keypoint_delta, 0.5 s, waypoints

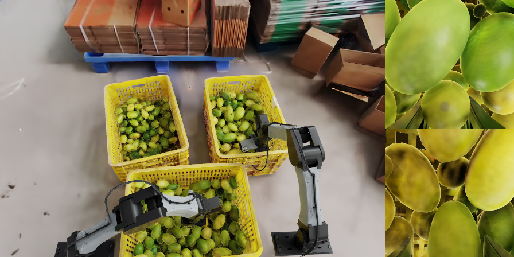R 343 1078 578, -4 99 17, -28 -17 95, 58. L 16 1081 215, -4 100 0, 100 4 -5, 34. Camera 1163, 1 84 54, 100 -2 0

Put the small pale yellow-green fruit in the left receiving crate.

R488405510514490456501517464 L503423509489501503500498516
